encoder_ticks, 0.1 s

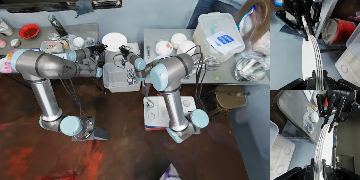R joints 118 -52 108 -212 -87 -270, 606 91 160, 78 48 -40, 36 19 92, 18. L joints 73 -59 120 -212 -119 -74, 631 212 163, 59 -68 -43, -28 33 -90, 18. Camera -142 7 1076, 38 -1 -92, -6 -100 -1
3389,1461,3274,-368,1061,-1023,18,2879,1371,3418,-360,694,1200,18

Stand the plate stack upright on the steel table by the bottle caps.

3385,1456,3276,-368,1061,-1034,0,2877,1375,3416,-376,703,1190,0
